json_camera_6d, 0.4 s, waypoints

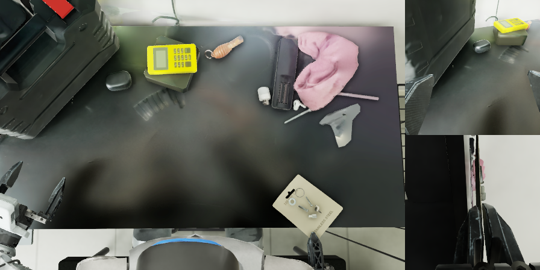R 242 222 851, -10 -99 12, 2 -12 -99, 1. L -301 74 721, 35 -85 39, 94 34 -7, 82. Camera 881, 1 -12 -99
{"right": {"position": [0.242, 0.222, 0.851], "rotation": [-0.995, 0.092, -0.031, 0.020, -0.123, -0.992], "gripper": 0.001}, "left": {"position": [-0.301, 0.074, 0.721], "rotation": [0.071, -0.388, -0.919, 0.936, 0.345, -0.074], "gripper": 0.082}}

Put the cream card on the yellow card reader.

{"right": {"position": [0.225, 0.159, 0.786], "rotation": [-0.987, 0.157, -0.036, 0.015, -0.132, -0.991], "gripper": 0.001}, "left": {"position": [-0.301, 0.074, 0.721], "rotation": [0.071, -0.388, -0.919, 0.936, 0.345, -0.074], "gripper": 0.082}}
